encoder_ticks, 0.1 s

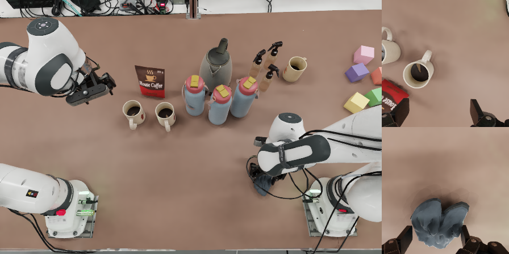R joints 35 -4 30 -169 54 147 21, 52 -271 31, -44 6 -90, -10 -99 -2, 71. L joints -15 -31 -13 -150 -7 120 135, 332 358 263, 1 1 -100, -39 92 0, 85. Camera -89 8 1036, 36 2 -93, -1 -100 -2
2446,2007,2395,123,2657,3719,2287,71,1877,1692,1904,337,1965,3416,3579,85

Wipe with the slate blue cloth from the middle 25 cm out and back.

2428,1975,2397,196,2512,3637,2384,31,1877,1692,1904,337,1965,3416,3579,86
